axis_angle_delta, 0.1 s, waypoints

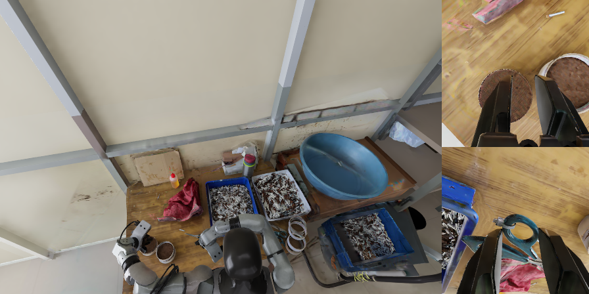R 179 139 118, 20 13 -97, -56 83 -1, 28. L 204 393 114, 47 -31 -82, -55 -84 0, 19. Camera -126 78 1079, 67 -2 -74, -3 -100 0

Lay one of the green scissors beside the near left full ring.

right position: 1.1 4.0 -5.0; rotation: 0.14 0.00 -0.99 6.5; gripper: 0.0
left position: 0.0 0.0 0.0; rotation: -0.59 -0.41 -0.70 0.3; gripper: 2.0
